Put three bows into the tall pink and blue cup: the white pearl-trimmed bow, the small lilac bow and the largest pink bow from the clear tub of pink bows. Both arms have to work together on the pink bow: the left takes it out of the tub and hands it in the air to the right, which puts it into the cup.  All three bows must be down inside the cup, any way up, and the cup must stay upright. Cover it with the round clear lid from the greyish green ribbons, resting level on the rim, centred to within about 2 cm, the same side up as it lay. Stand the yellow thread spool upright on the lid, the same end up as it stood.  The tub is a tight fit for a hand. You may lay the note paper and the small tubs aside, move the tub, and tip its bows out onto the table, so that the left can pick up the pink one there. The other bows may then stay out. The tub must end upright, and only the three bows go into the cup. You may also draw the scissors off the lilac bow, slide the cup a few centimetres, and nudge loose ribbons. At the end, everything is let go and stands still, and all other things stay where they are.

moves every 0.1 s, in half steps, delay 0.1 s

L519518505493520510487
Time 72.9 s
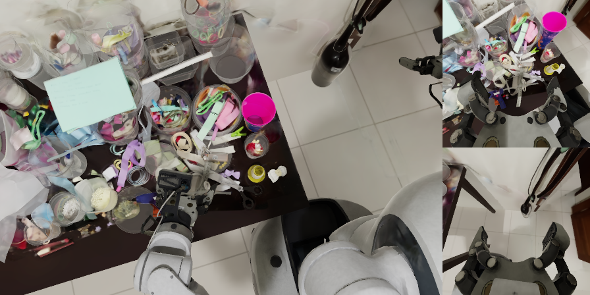C578 R640709365470559575592498538121e680704249 L485702274512557581599501485121e528665165

L538534509485540516487
L552544514481554521474e421466518
L556552515478562526481e391428520
L563560510473566525471
L565562507473566525480
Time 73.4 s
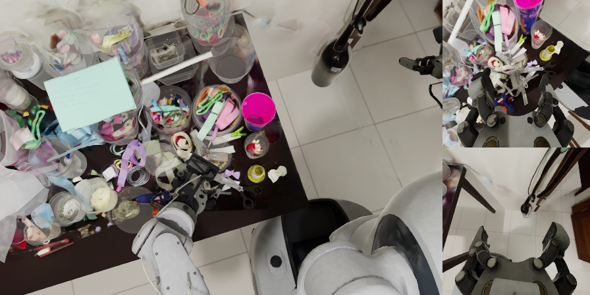C578 R640709365470559575592498538121e680704249 L496712278531572563583513445088e512657170

L564560509475566526470e393432577
L563558510475566526480e395428601
L557566508476562525473
L552576507476560525482
L543600503477556523490e431356749
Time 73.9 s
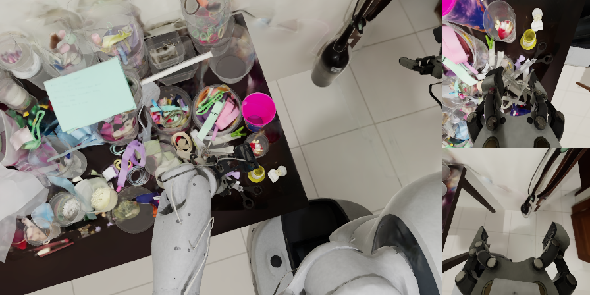C578 R640709365470559575592498538121e680704249 L511728281537589526536511407045e487639195

L531618499477554523500
L527616485477546520500e515452741
L527600485482536514500e531510667
L516552489491516506500
L502516494
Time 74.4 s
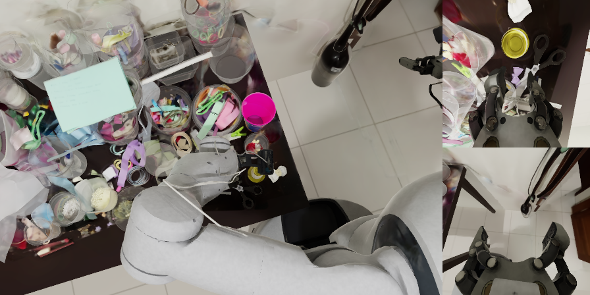C578 R640709365470559575592498538121e680704249 L518750282528596501500501400040e482622244

hold
hold
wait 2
L500506500
L502510501
L502510501
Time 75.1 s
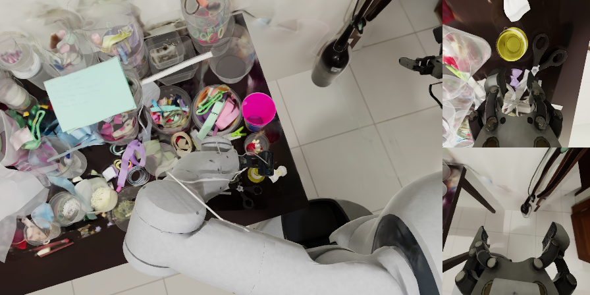C578 R640709365470559575592498538121e680704249 L518752282527596500500500400040e483623247

L502510501
L500510500e511496526
L500508500e512494527
L496508499
L497510500
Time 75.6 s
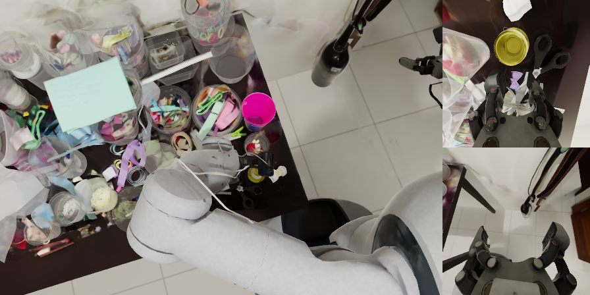C578 R640709365470559575592498538121e680704249 L518755283528596500500500400040e485623251

L500512500
L502508501
L502508501e512496524
L500510500e514496528
L497506498
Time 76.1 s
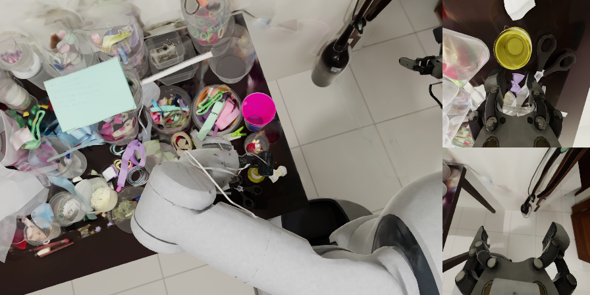C578 R640709365470559575592498538121e680704249 L519757283528596500500500400040e486624254

L500500500
hold
hold
hold
L500500500500500500461
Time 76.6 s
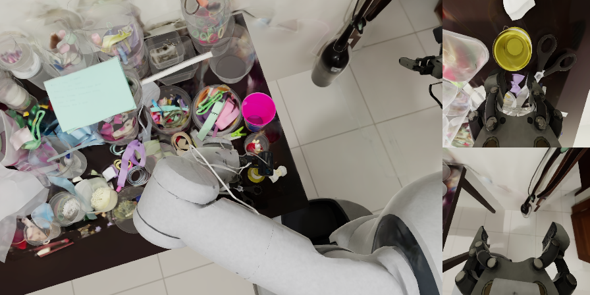C578 R640709365470559575592498538121e680704249 L519757283528596500500500400040e487623255

L500500500500500500461
L500500500500500500475
L498500499500500500477
L498500499500500500477
L500500500500500500478
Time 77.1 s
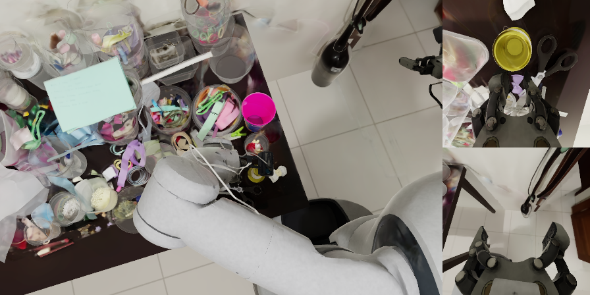C578 R640709365470559575592498538121e680704249 L519757283528596500500500400024e487623255

hold
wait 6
L500492510
L500484523
L499472527
L500464523
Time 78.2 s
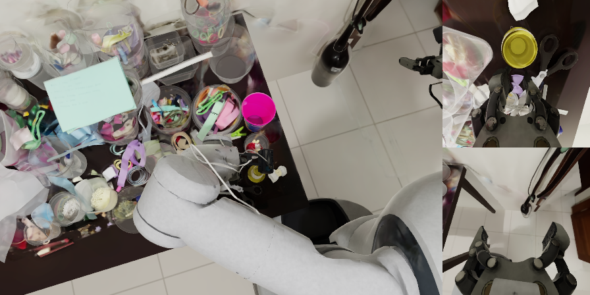C578 R640709365470559575592498538121e680704249 L519755285528596500500500400024e487621255

L497438508
L490412497501498498490
L499394504506490489490
L510388513508484483490
L523378523509474474490
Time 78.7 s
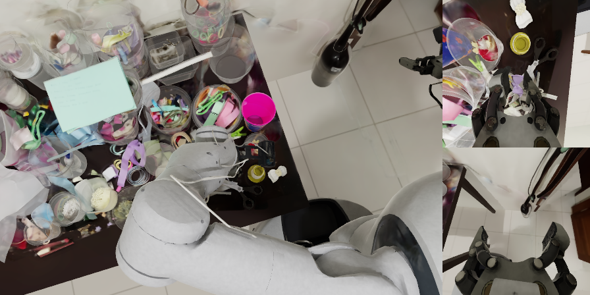C578 R640709365470559575592498538121e680704249 L518736286532595502504501400023e484611242

L533368530511468469490
L535384550514468468490
L537402566514468468490
L538442589510470470490
L537476609509472472490
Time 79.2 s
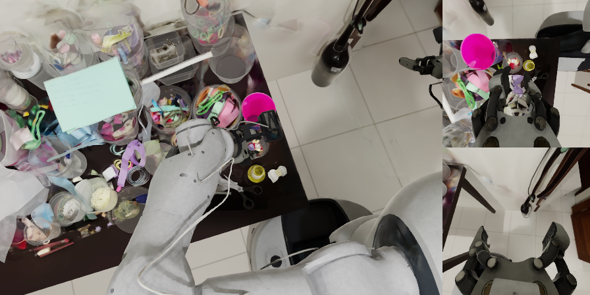C578 R640709365470559575592498538121e680704249 L527708298554581522533504406023e482608224

L538498622508474473490
L540508622506474472490
L534510597504480478490
L525512569502486484490
L512506537500492493490
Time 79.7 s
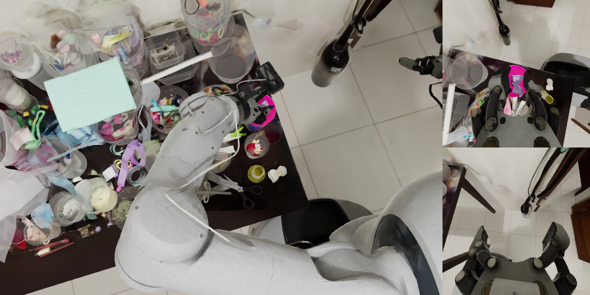C578 R640709365470559575592498538121e680704249 L536706327564565541554501416023e484610243

L504504511
hold
hold
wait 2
L497524498
L494548495
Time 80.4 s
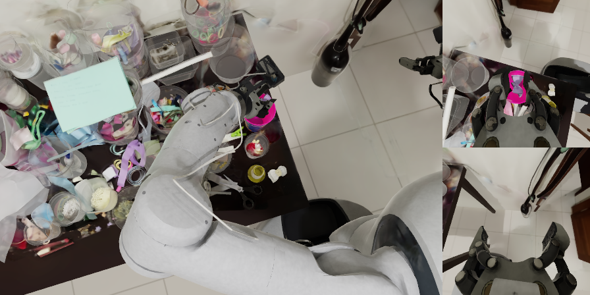C578 R640709365470559575592498538121e680704249 L537707330564564543556500417023e485612247

L496562492
L499560494
L501556496
L502554497
L501532498500502500514
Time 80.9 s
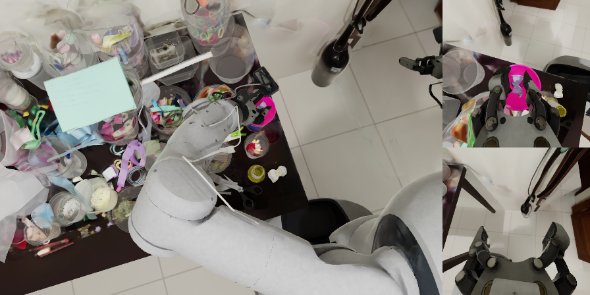C578 R640709365470559575592498538121e680704249 L536722329564564543556500417023e487618253

L502510497500502500512
L500500500500500500510
hold
hold
hold
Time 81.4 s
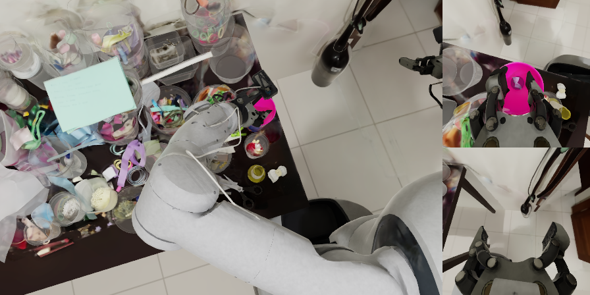C578 R640709365470559575592498538121e680704249 L536724329564564543556500417034e487619253

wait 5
L494466495
L487434490
L488424483498502506500
L495432471496502512500
L523458434485504529509
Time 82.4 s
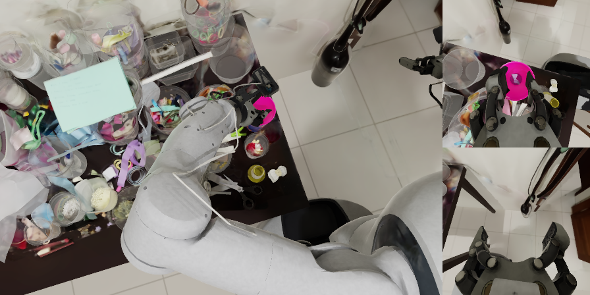C578 R640709365470559575592498538121e680704249 L534711324561569540555500417034e486611247

L546484404473506545509
L565494386468510551513
L561500383469510554509e534440528
L555524391471510548511e543462566
L552544409474510541507
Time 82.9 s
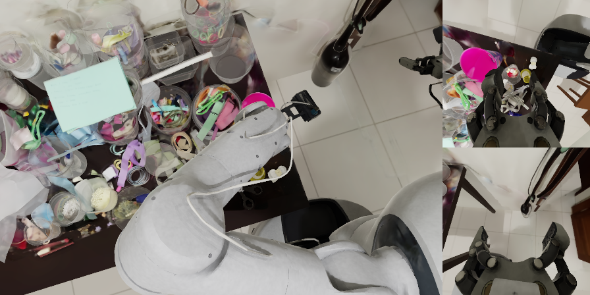C578 R640709365470559575592498538121e680704249 L544712300527594519552502415051e490599246

L536582427476510535500
L527608442481508525500
L517618458484504518500e547584604
L513616467487504513500
L509596482494502508500
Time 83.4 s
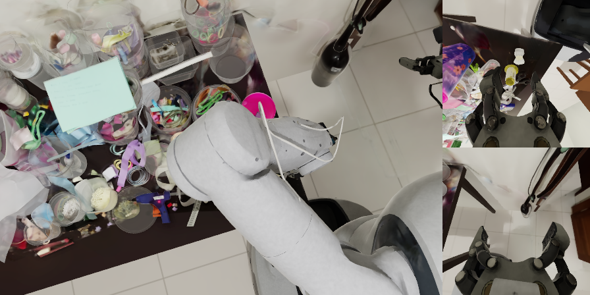C578 R640709365470559575592498538121e680704249 L551734286502600502548501412056e503606271

L506576489
L502540497
L500514497
hold
hold
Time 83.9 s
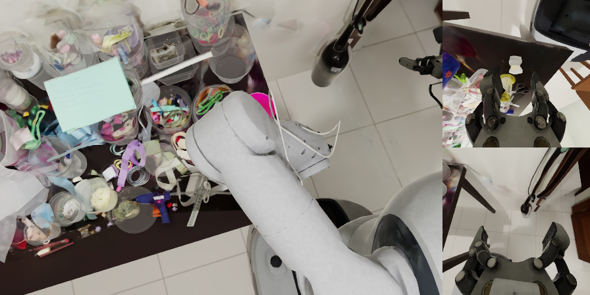C578 R640709365470559575592498538121e680704249 L552746285500600500547500412056e509619280

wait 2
L499508504491492516500
L498516509480482533500
L506532509487488520500
L505546504496498505500
L495542494e529520517
L495534494e532510517
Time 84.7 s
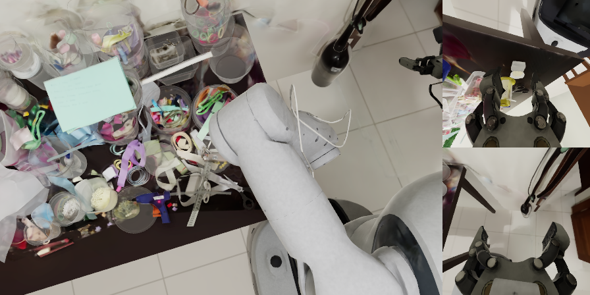C578 R640709365470559575592498538121e680704249 L551753286486599491554500416056e516624285

L495516496499500502460
L497506498499500502460
L500500497500500500460
L500500497500500500474
L500500497500500500477
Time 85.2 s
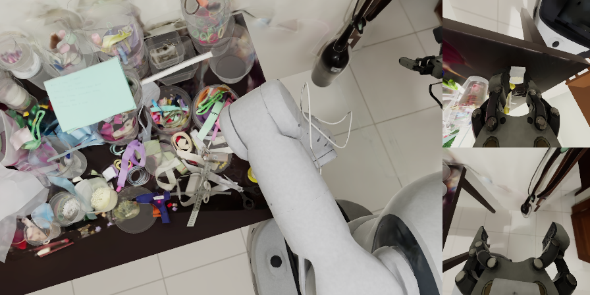C578 R640709365470559575592498538121e680704249 L550757285486599491554500416024e520624287

L498500499500500500478
L498500499500500500478
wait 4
L506462505
L512424507
L515398517504500495490
L513392520504500491490
L500378530514500478490
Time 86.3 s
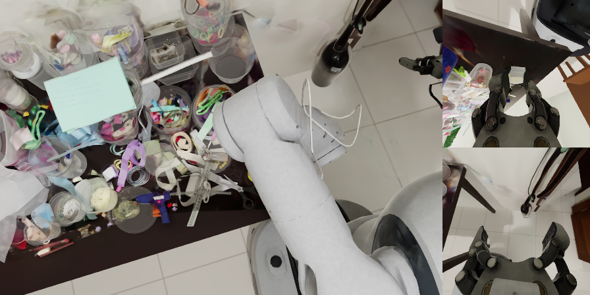C578 R640709365470559575592498538121e680704249 L552739286488599491554499416023e513611279

L491366538524500465490
L479372547528498463490
L474382553528496463490
L459420577523496467490e424502379
L446454600520496470490e444532422
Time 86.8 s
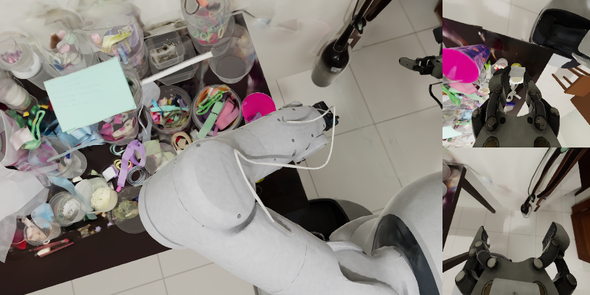C578 R640709365470559575592498538121e680704249 L548710298521597511553498415023e495597254

L433482617519496475490
L429498622518496476490
L442504599513496483490
L453506575510496487490
L478504539503500492490
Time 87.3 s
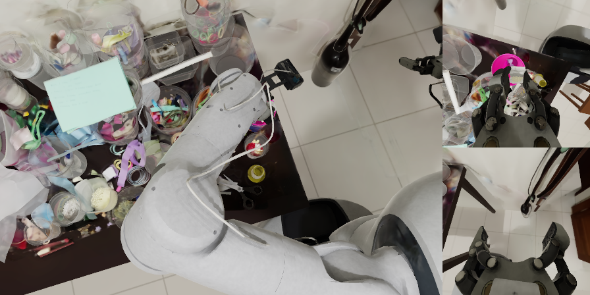C578 R640709365470559575592498538121e680704249 L535708322538589524554500416023e488603248

L490502513
hold
hold
hold
hold
hold
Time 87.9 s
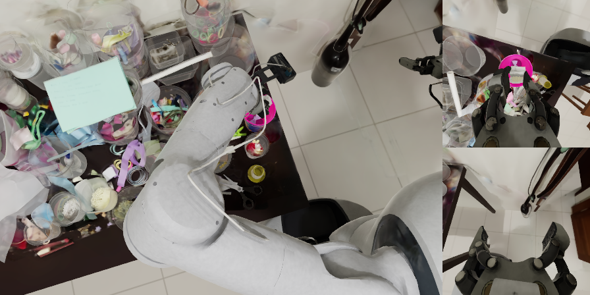C578 R640709365470559575592498538121e680704249 L533709325540588525554499416023e489605250

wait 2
L500522503502500501490
L500544507
L499556502
L500556500
L500552497
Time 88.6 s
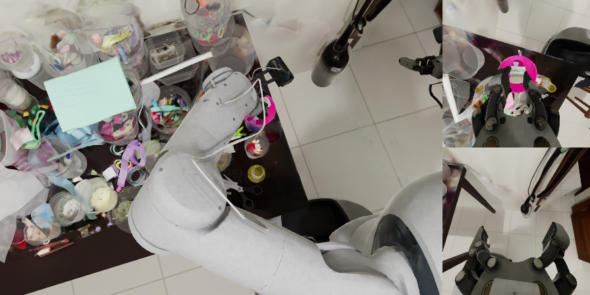C578 R640709365470559575592498538121e680704249 L533717327539588526554500416023e489608254

L500548497
L498528499501498498514
L500510500501500498512
L499502502502500501509
hold
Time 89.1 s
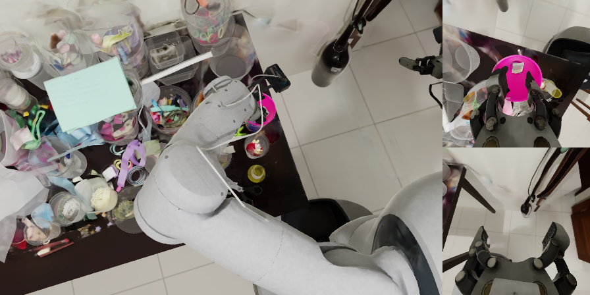C578 R640709365470559575592498538121e680704249 L533724326540588526555500416033e490612257

hold
hold
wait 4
L491466496
L484430491
L478418493502490497500
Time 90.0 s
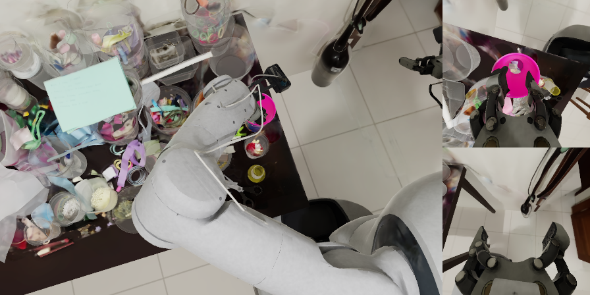C578 R640709365470559575592498538121e680704249 L532720325539589525554500416033e489611254

L473426492504482495500
L462448491507460490500
L454464495513440487500
L453478486512434484500e466554383
L454478488513432483500e474568382
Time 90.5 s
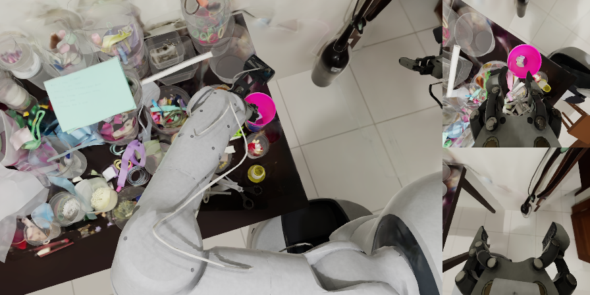C578 R640709365470559575592498538121e680704249 L521706324532584544580501439033e483610233

L456476489513432483500
L456478489513432483500
L457478490513432483500
L457480490513434483500
L457478490515434484500
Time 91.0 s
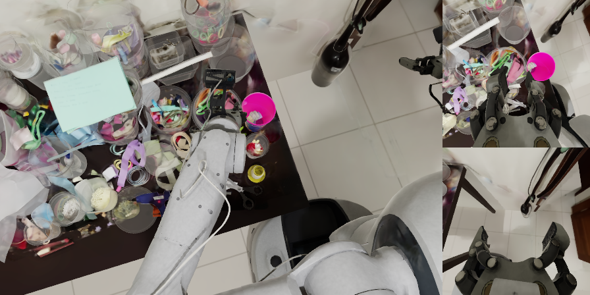C578 R640709365470559575592498538121e680704249 L507701321506575566600493499033e480628209

L454478490515434484500
L457482490516438482500
L454486490519438482500
L453498492528448476500
L453506492538456474500e548596441
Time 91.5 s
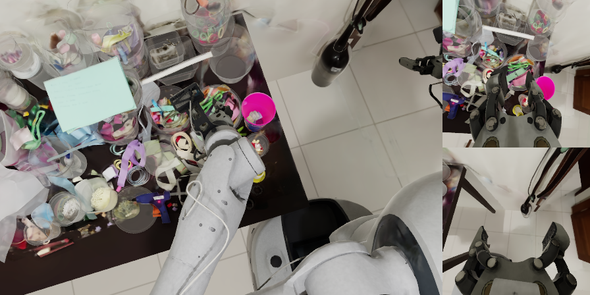C578 R640709365470559575592498538121e680704249 L494696319474564572581474552033e484642199

L444522487547460471500e569602427
L445532486553466470500
L440542479553466467500
L439540481554466468500
L438540483554466468500
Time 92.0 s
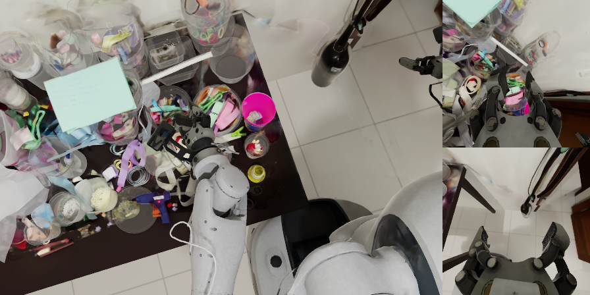C578 R640709365470559575592498538121e680704249 L479700317461530587548426548033e504668186

L439538484556468470500
L438536485556466470500
L440538487554466468500
L441534488556468470500
L440534487556468470500
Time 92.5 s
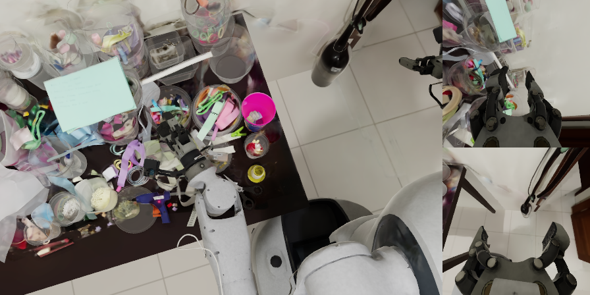C578 R640709365470559575592498538121e680704249 L463707314441498580516402509033e523686191

L438536493552470472500e557556577
L438534498548472474500e544546587
L438526515529482482500
L441522531510492493500
L463506519
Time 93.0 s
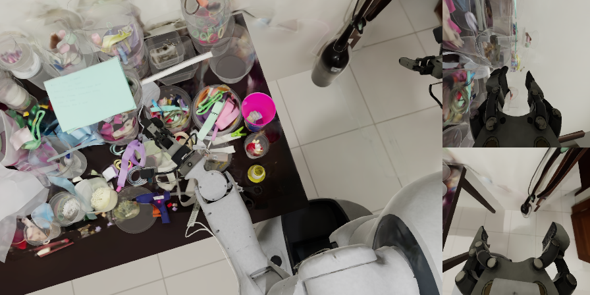C578 R640709365470559575592498538121e680704249 L450714315426486566499402479033e531696206

L486502505
hold
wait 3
L478496519
L458494536
L452488544
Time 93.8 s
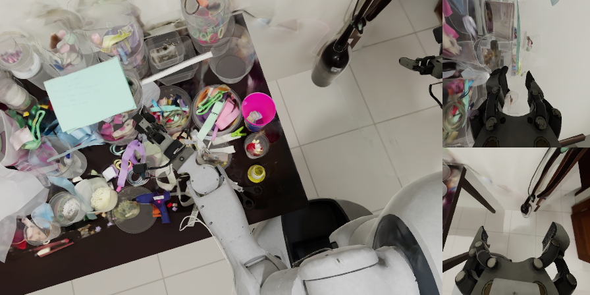C578 R640709365470559575592498538121e680704249 L444715319425486565499403478033e528696212

L454492540
L475494523500500500467
L493498510500500500467
L502504501498502499480
L502504501
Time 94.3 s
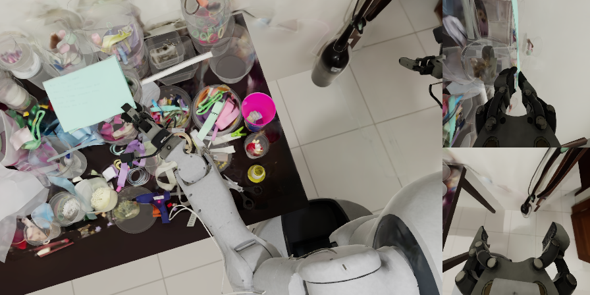C578 R640709365470559575592498538121e680704249 L437713325425485565499403477002e523695221

L502506501
L502506501
L502504501
L503504500
hold
hold
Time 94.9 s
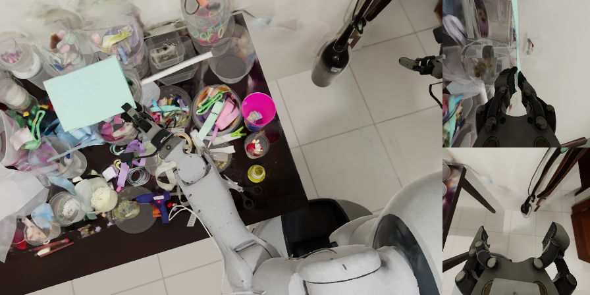C578 R640709365470559575592498538121e680704249 L437713325426486565499403477001e523695219

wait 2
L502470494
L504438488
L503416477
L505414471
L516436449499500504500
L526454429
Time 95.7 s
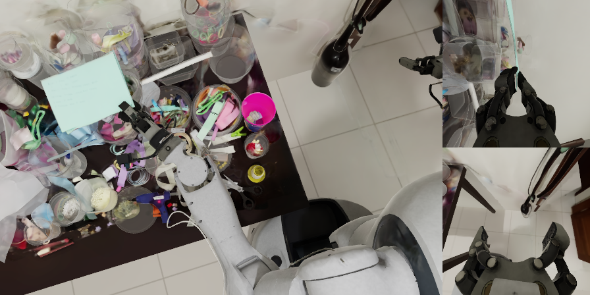C578 R640709365470559575592498538121e680704249 L439699320426487566498402479000e524693209

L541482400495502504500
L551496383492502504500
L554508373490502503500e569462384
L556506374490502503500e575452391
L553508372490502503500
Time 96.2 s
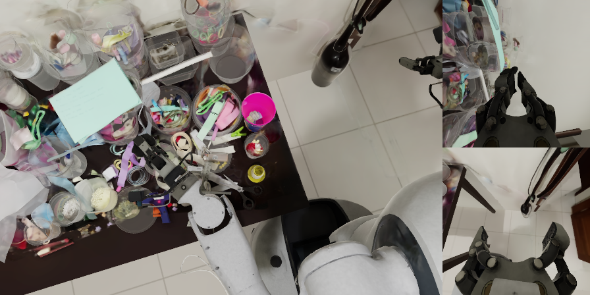C578 R640709365470559575592498538121e680704249 L452698295428490568499401485000e534686184

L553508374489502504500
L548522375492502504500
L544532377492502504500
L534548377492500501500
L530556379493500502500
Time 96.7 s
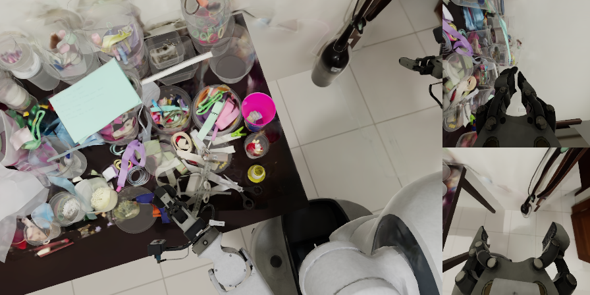C578 R640709365470559575592498538121e680704249 L465704264430493571501400492000e550670164

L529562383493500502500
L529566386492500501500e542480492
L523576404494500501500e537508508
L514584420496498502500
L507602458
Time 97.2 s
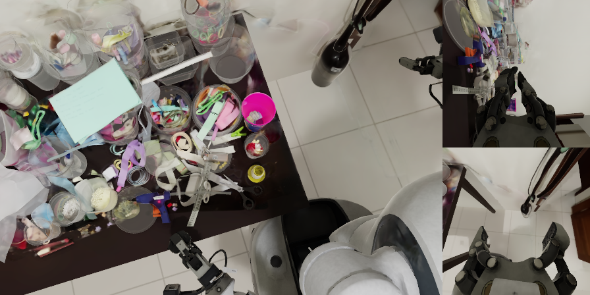C578 R640709365470559575592498538121e680704249 L473722236430497572502400497000e559665161

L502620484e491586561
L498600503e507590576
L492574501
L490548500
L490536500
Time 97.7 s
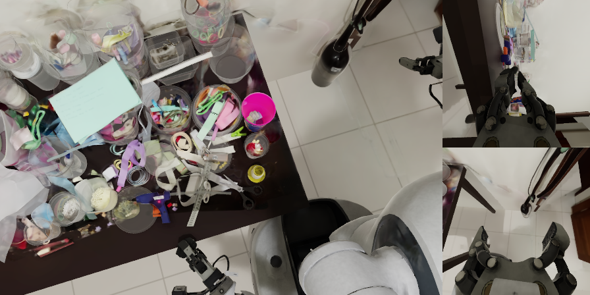C578 R640709365470559575592498538121e680704249 L474747232431498573501400498000e559681174

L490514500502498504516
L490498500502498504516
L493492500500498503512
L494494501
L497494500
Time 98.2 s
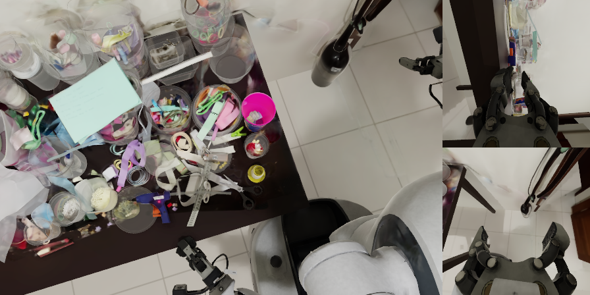C578 R640709365470559575592498538121e680704249 L474750232430497572502400498015e560686181

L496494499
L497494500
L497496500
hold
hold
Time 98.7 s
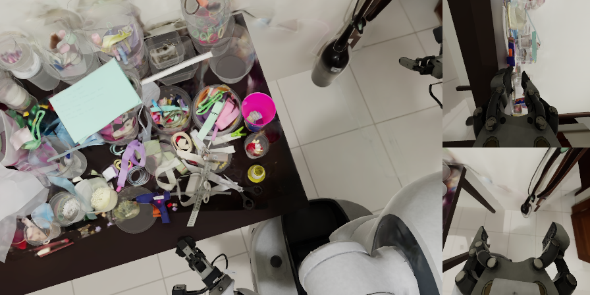C578 R640709365470559575592498538121e680704249 L473750232430497572502400498015e561686180

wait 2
L500462500
L500426500
L502398501
L502388507e568452474
L503394530503498500500e564462489
